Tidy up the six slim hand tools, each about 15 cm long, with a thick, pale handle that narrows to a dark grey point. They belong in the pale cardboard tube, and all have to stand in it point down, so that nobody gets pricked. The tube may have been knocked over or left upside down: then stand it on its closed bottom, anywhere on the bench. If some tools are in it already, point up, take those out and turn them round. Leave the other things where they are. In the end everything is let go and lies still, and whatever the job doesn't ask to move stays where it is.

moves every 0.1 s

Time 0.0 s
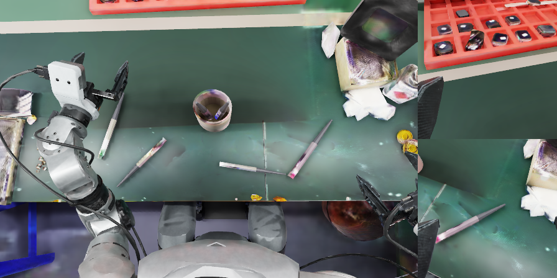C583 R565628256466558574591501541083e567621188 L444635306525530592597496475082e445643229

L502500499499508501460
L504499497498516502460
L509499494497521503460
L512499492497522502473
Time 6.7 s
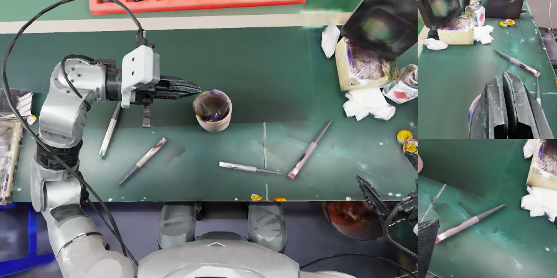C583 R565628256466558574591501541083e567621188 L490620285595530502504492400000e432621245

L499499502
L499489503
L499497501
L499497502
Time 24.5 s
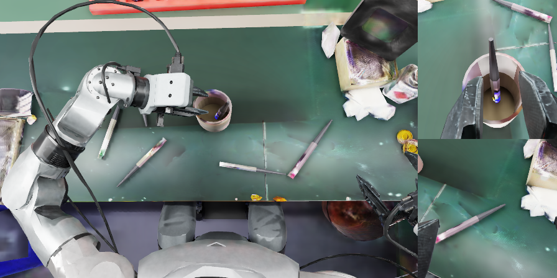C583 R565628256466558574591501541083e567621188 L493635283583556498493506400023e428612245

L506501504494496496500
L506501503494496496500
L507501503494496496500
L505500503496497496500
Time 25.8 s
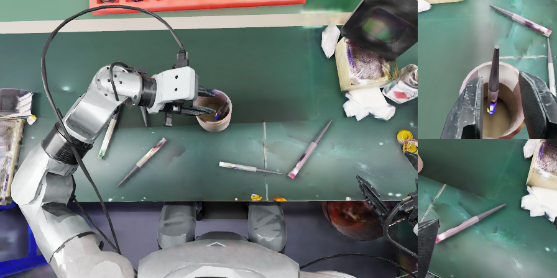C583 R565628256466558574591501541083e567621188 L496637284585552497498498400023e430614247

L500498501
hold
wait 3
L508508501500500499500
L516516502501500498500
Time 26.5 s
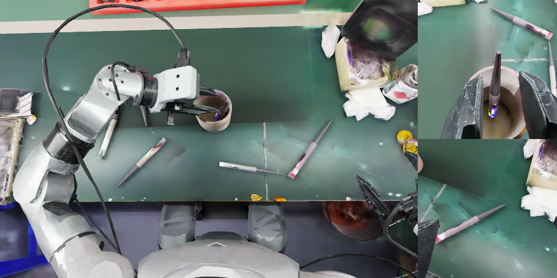C583 R565628256466558574591501541083e567621188 L497636284586551497498498400023e431614247

L518520502
L514519501
L510513500
L508510499
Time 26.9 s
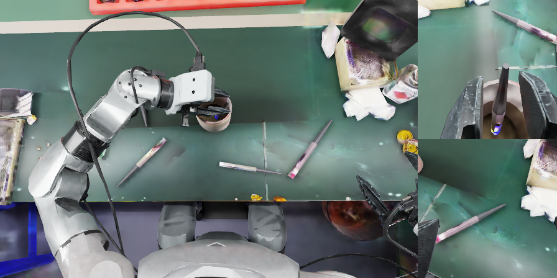C583 R565628256466558574591501541083e567621188 L503641284587549498498499400023e434618248

L504508499500500501495
L502506499500500501495
L500505499500500501495
L501504498
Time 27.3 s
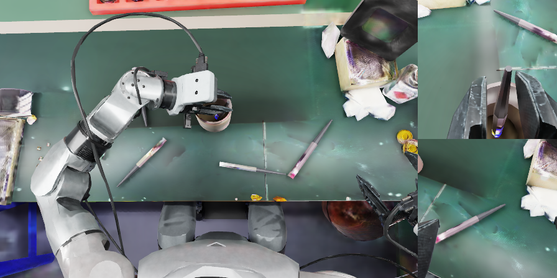C583 R565628256466558574591501541083e567621188 L504642285587550498499499400017e435618248

L501504498
L501504498
L500503498
L500501499
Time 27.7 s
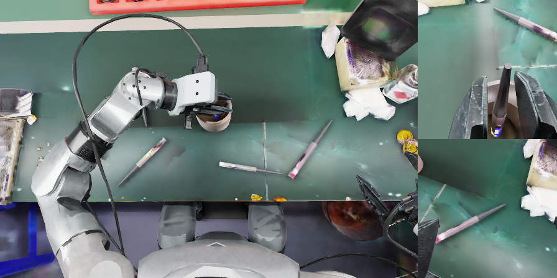C583 R565628256466558574591501541083e567621188 L504643284586550498499499400017e435619248

L501500499500501500495
L500500499500501500495
L500500500500500500495
L500499501500500500495
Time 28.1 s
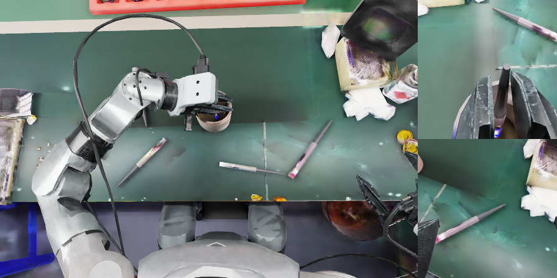C583 R565628256466558574591501541083e567621188 L504643284587550498498499400009e435619248

L500500501500500501495
L500500500500500501495
L500500500500500500495
L500500500500500500495
L500500500500500500495
L500500500500500500508
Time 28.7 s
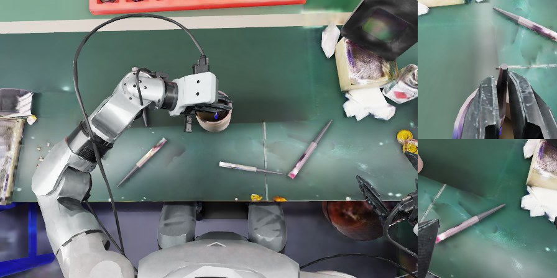C583 R565628256466558574591501541083e567621188 L504643284586550498498499400007e435619248

hold
hold
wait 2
L499495500
L499490500
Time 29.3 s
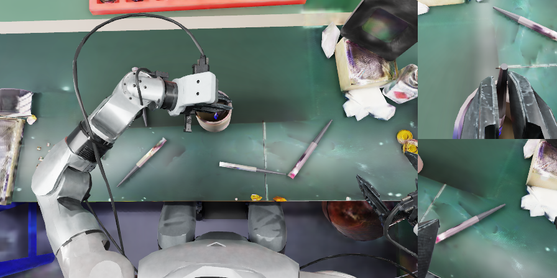C583 R565628256466558574591501541083e567621188 L503643284586551498498499400007e435618249

L498481500
L499474499
L498463499
L497455499
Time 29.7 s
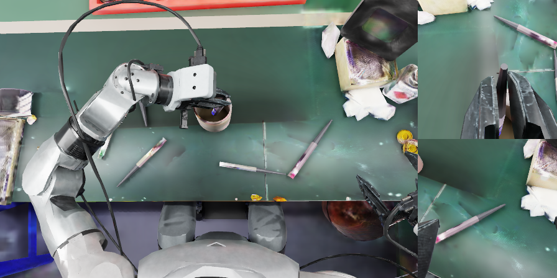C583 R565628256466558574591501541083e567621188 L503633285586552499498500400007e434613250

L496448498
L496446498
L496446498
L495446498
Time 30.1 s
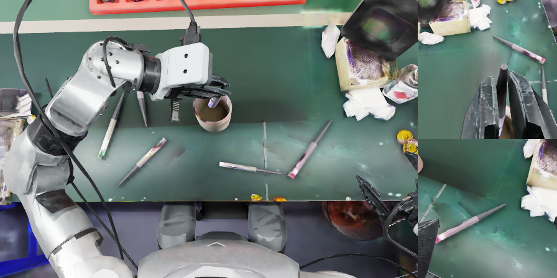C583 R565628256466558574591501541083e567621188 L502613284586552498497502400007e434603253

L495467500497499499500
L496486501497498499500e503497502
L498498501e502504501
L498499502
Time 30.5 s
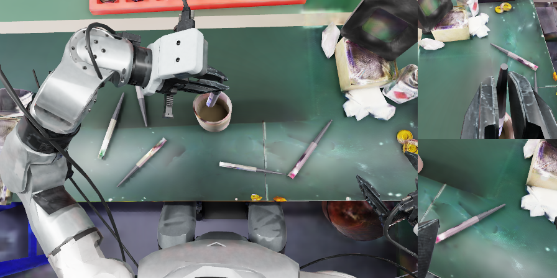C583 R565628256466558574591501541083e567621188 L501607284586551497497499400007e435600254

L498499502
L499500502
L499500502
hold
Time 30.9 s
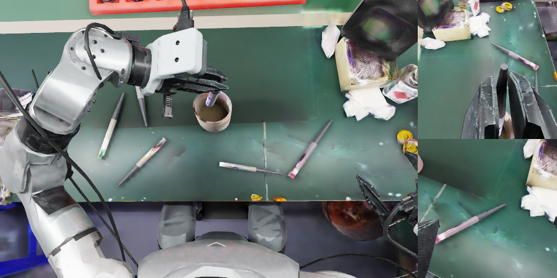C583 R565628256466558574591501541083e567621188 L501607284586551498498499400007e435600254

hold
hold
L497498498503501503500
L493496495506502507500
L489500487511504512500
